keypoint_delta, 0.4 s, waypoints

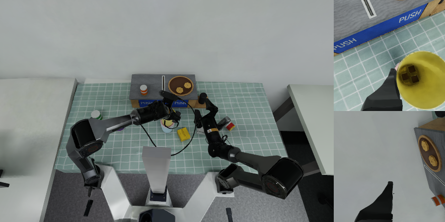R 179 697 453, -19 8 98, -38 91 -14, 78. L 21 745 442, 20 87 45, 91 1 -41, 75. Camera 914, 1 85 52, 100 -2 0

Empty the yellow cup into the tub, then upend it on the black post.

R500500500498504499502496501 L500462497466498517541501483
